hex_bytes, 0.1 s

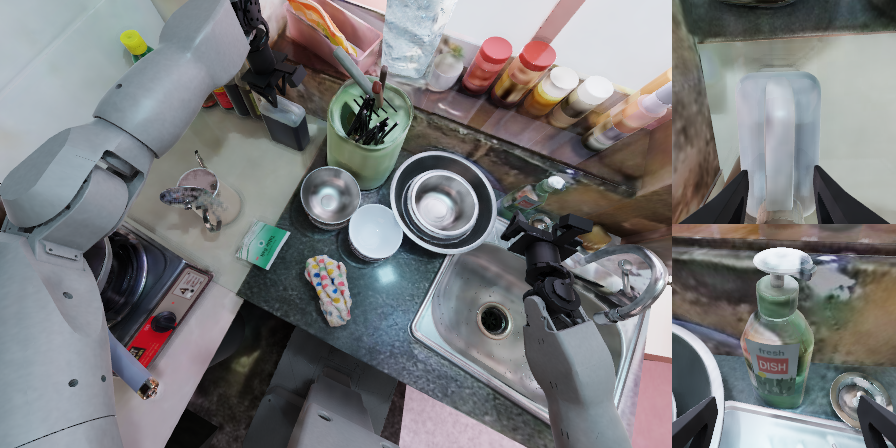R 464 597 184, 34 40 85, 93 0 -37, 86. L -154 563 510, 14 99 -8, -48 0 -88, 40. Camera 741, -1 96 29, 100 1 0

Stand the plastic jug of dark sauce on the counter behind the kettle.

8008008008008008000698078038038008008008EF
